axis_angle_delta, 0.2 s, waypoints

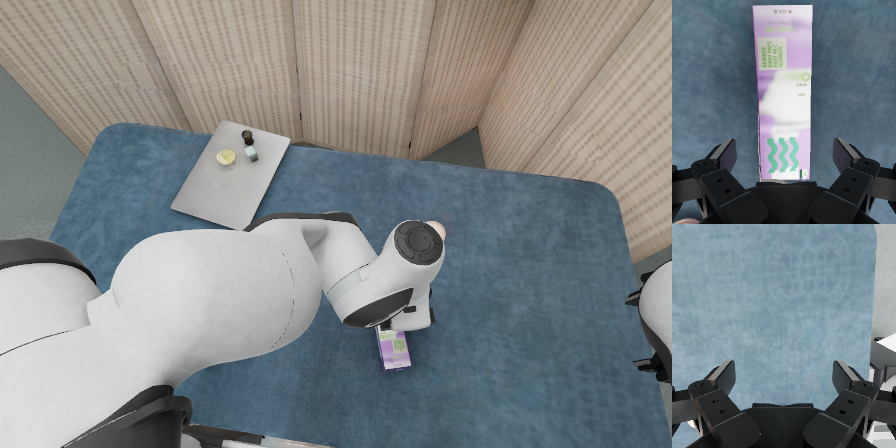R 338 -462 301, 0 -1 -100, -100 1 0, 85. L 383 -116 78, 1 0 -100, -28 96 0, 85. Camera 153 -42 897, 43 7 -90, 17 -99 0

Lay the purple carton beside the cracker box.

right position: 0.0 0.0 0.0
left position: -0.2 -0.2 -4.1; rotation: 0.00 0.42 0.91 0.7
